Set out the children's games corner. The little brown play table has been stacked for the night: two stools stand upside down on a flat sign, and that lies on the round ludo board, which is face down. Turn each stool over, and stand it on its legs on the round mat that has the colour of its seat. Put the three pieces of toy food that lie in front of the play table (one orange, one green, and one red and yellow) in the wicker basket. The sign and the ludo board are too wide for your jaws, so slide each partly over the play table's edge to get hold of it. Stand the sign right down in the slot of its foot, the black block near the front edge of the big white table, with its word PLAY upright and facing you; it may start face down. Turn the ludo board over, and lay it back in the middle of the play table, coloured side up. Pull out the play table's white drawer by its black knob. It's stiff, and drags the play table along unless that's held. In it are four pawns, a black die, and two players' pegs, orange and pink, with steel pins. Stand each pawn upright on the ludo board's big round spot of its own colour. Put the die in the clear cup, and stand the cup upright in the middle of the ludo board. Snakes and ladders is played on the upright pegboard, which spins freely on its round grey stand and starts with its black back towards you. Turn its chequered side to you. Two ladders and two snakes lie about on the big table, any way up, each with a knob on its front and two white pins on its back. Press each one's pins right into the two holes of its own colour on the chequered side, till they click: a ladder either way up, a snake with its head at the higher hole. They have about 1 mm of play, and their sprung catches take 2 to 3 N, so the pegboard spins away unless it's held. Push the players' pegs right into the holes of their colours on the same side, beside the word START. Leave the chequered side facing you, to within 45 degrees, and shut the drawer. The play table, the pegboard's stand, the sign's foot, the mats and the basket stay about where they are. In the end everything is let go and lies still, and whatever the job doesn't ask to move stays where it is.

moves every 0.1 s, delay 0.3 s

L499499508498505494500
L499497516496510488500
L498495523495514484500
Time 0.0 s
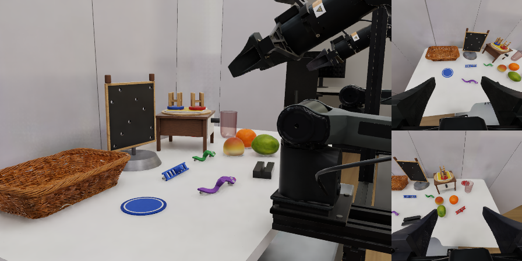C510 R589505537423549540544496590100 L521504406429549552555492583100

L497493527494514482500
L495493533493512482500
L492493537491509483500
L492494538491507484490
L495495532494504490490
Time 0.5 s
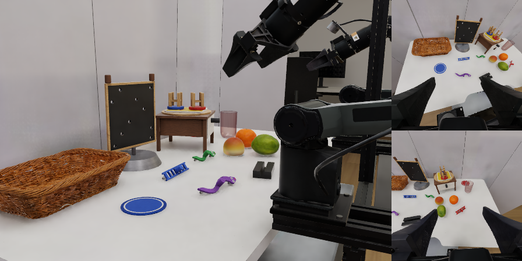C510 R589505537423549540544496590100 L520504413449564557566487574100

L494496533494501491495
L491496529495499493500
L491497536494500492500
L493498541494500492500
L494500545493500491500
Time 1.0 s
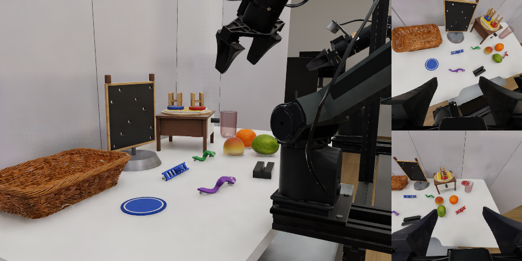C510 R589505537423549540544496590100 L518503426467580551569484571090

L495502546494499492500
L495504546494498494500
L495505546494497495500
L496503533496498497500
L497505533497497498500
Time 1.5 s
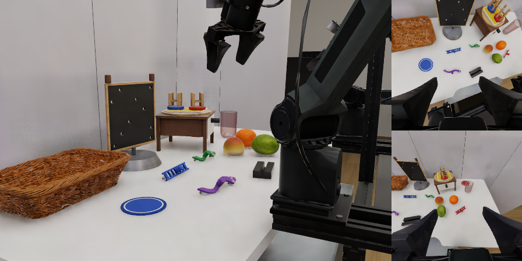C510 R589505537423549540544496590100 L515504442476588541567484572090

L498507536497497498500
L498509543496497498500
L499507532497498498500
L500508532498498499500
L501509535498497499500
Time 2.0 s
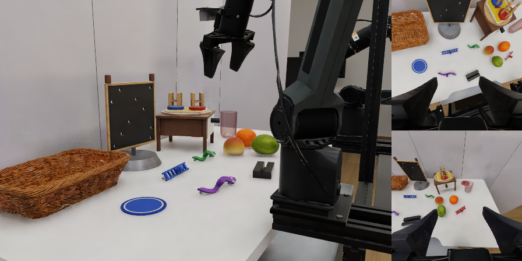C510 R589505537423549540544496590100 L513507455480592533564487575090

L502512542498496499500
L501509532498497499500
L503511531
L504513534499497500500
L505516540499497500500
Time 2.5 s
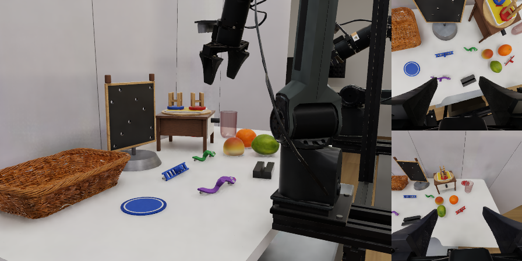C510 R589505537423549540544496590100 L513513471481594527561490578090

L504512531
L505513530500497500500
L507514533500497501500
L509518539500496501500
L507514529
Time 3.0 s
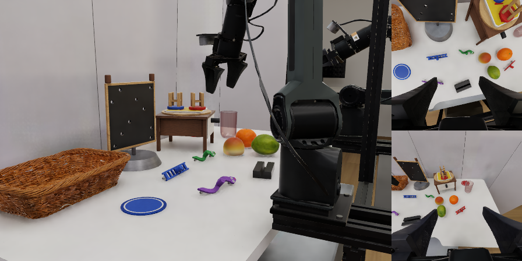C510 R589505537423549540544496590100 L515519483481595524559492580090

L508515528
L509517531501497500500
L512521536501497501500
L510516527
L510517526501498501500
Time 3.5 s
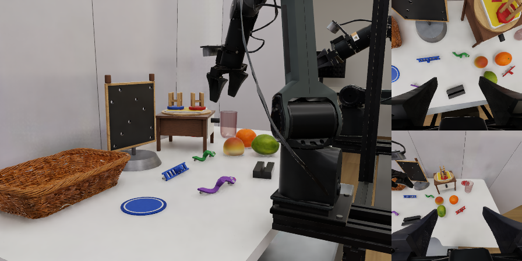C510 R589505537423549540544496590100 L517526495479595522556493583090

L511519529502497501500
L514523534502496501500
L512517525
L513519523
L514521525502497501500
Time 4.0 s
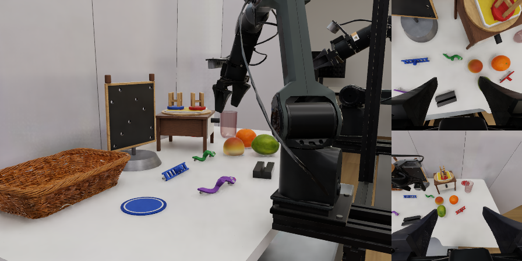C510 R589505537423549540544496590100 L521535506477595522553493584090

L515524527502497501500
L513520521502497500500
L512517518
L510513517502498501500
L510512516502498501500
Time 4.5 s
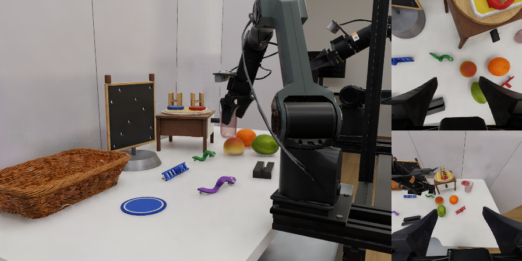C510 R589505537423549540544496590100 L526545516476595522550493586090

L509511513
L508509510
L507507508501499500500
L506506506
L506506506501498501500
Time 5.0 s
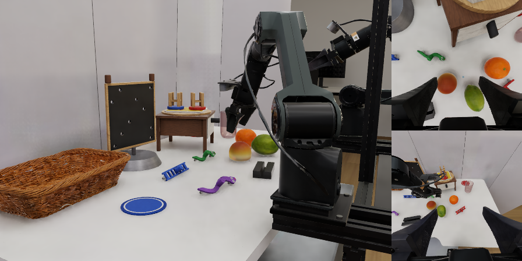C510 R589505537423549540544496590100 L530551522475594523549492587090

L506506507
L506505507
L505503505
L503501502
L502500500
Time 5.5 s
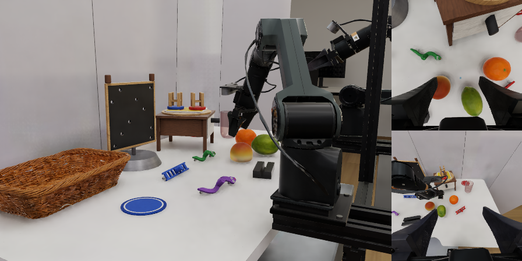C510 R589505537423549540544496590100 L531554524474594523548491588090

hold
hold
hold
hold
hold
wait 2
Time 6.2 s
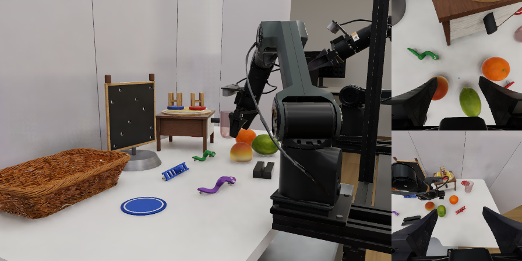C510 R589505537423549540544496590100 L532555525474594524547491588090

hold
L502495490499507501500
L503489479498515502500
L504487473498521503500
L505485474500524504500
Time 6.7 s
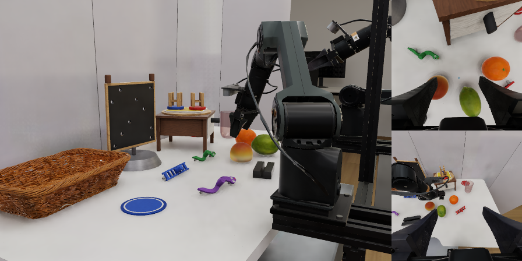C510 R589505537423549540544496590100 L532555524474594523547491588090

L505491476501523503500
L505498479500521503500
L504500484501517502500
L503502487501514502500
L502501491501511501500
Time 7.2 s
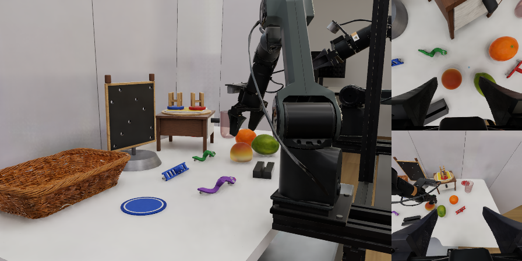C510 R589505537423549540544496590100 L533552513477594525568497573090

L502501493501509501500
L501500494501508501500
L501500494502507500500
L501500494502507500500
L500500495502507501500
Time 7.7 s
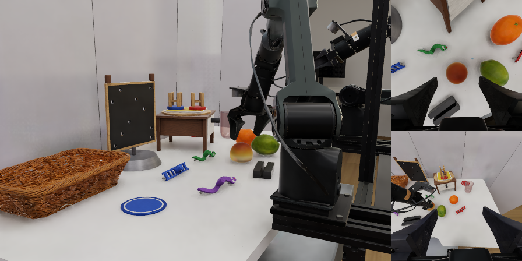C510 R589505537423549540544496590100 L535555507479594527579500561090

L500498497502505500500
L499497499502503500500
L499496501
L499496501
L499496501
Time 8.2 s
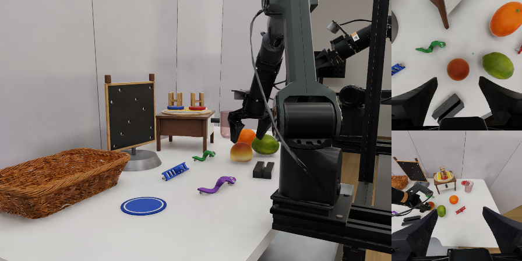C510 R589505537423549540544496590100 L535556504481594528584501555090

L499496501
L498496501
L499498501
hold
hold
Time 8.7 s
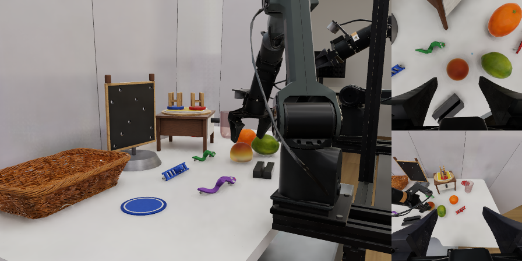C510 R589505537423549540544496590100 L536556504481594529584500554090

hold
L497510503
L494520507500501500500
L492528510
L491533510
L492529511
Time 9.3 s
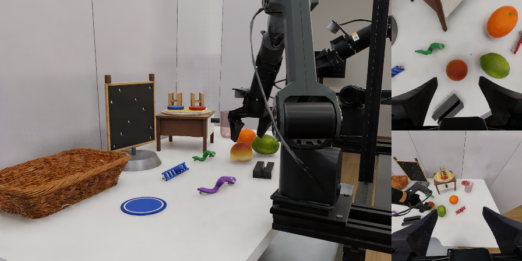C510 R589505537423549540544496590100 L535556505482593531585499553090

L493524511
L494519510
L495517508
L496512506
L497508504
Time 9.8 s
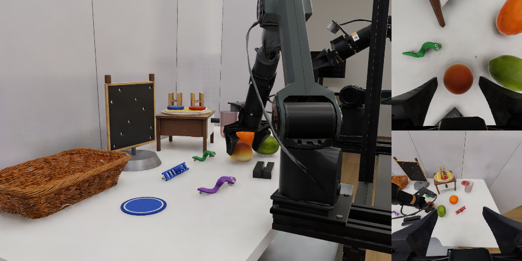C510 R589505537423549540544496590100 L533566508482594530585499553090

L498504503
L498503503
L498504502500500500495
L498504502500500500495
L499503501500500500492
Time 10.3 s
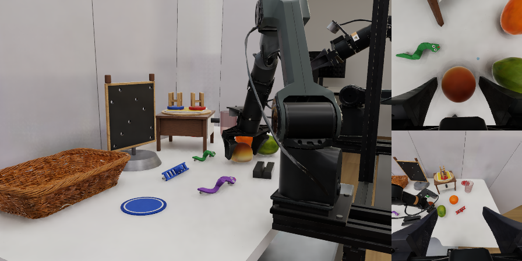C510 R589505537423549540544496590100 L532569509482594530585499552090

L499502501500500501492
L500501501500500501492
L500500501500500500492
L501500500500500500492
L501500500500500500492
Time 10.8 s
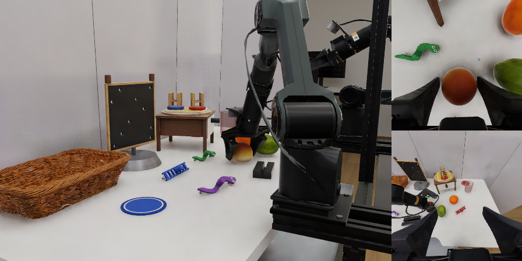C510 R589505537423549540544496590100 L531570510482594530585500552078

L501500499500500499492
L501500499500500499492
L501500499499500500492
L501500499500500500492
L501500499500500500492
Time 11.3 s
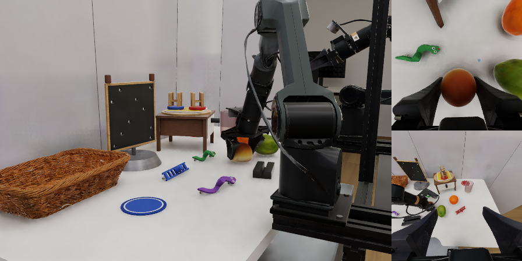C510 R589505537423549540544496590100 L531570510481593530586500552065

L500500499499500500492
L500500499499500500495
L500500499500500500495
L500490499500499500506
L500480499
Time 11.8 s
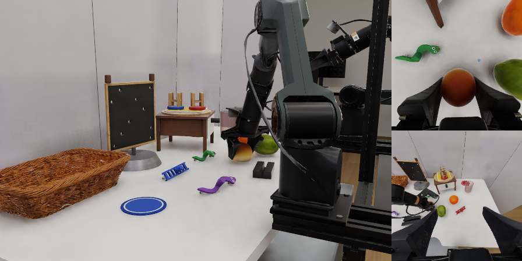C510 R589505537423549540544496590100 L531570510481593531586500552057

L499472499
L500465500
L500473502
L500483501
L500492501
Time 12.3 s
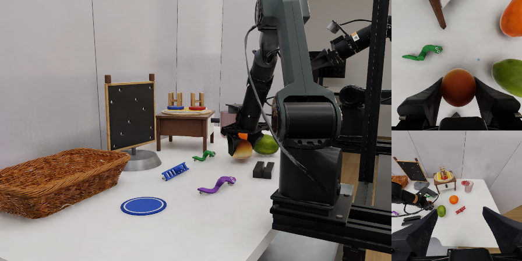C510 R589505537423549540544496590100 L531566509481594529585501552057

L500494501
L500494501
L500494501
L500495501
L500496501
